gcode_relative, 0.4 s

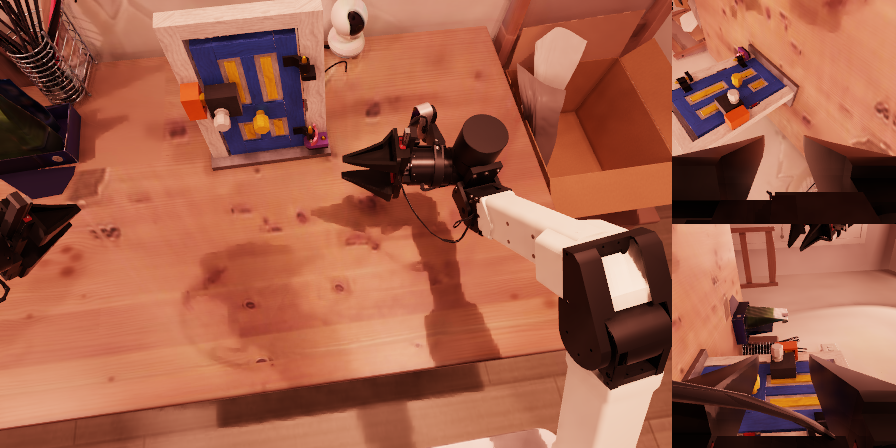R 480 -82 198, 13 99 2, 5 -3 100, 41. L 435 303 241, 61 -50 -61, -16 68 -72, 36. Camera 152 -4 752, 40 -7 -91, -16 -99 0

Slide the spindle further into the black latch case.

T1 G91 G1 X6.7 Y41.5 Z-3.1 A0.0 B0.4 C-9.6 S41.9
T2 G91 G1 X-0.1 Y0.4 Z-0.2 A0.0 B0.0 C0.0 S36.3
